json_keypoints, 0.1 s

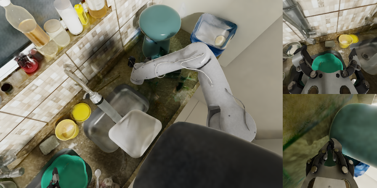R 493 -467 30, 21 -76 -62, 17 -60 79, 0. L 455 351 217, 94 -24 -26, -26 -97 -5, 121. Camera 209 -5 869, 21 -26 -94, -79 -61 0
{"right": {"points": [467.8, -376.4, 104.7, 491.6, -461.2, 22.6, 494.9, -473.1, 38.3]}, "left": {"points": [342.7, 379.9, 247.8, 436.9, 283.6, 213.5, 473.2, 419.2, 220.2]}}

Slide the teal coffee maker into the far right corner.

{"right": {"points": [469.2, -379.0, 109.2, 493.4, -464.1, 27.5, 496.7, -475.9, 43.3]}}
